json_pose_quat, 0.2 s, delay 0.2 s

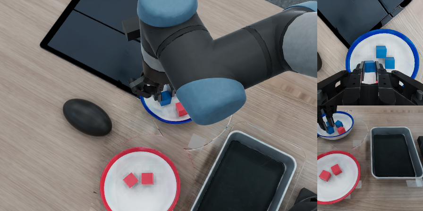R 376 -92 47, 0 0 -100, -61 -80 0, 19. Camera 220 190 765, 19 -32 -93, -86 -51 0
{"arm": {"position": [0.376, -0.092, 0.047], "rotation": [0.001, 0.948, -0.320, -0.001], "gripper": 0.019}}

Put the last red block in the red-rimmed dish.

{"arm": {"position": [0.374, -0.090, 0.045], "rotation": [0.001, 0.947, -0.320, 0.000], "gripper": 0.033}}
